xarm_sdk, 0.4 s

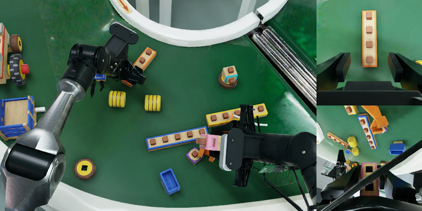R 349 -33 163, 22 68 -70, -92 -9 -37, 31. L 548 211 70, 47 -19 -86, -39 -92 0, 59. Camera 10 22 1019, 42 9 -90, 20 -98 0
right.set_servo_cartesian([349.4, -33.3, 163.2, -151.8, 37.7, -66.3])
right.set_gripper_position(373)
left.set_servo_cartesian([547.9, 211.2, 69.7, -179.7, -30.3, -23.0])
left.set_gripper_position(704)

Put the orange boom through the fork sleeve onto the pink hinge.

right.set_gripper_position(0)
left.set_servo_cartesian([558.2, 202.4, 28.7, -179.9, -29.9, -23.2])
left.set_gripper_position(691)
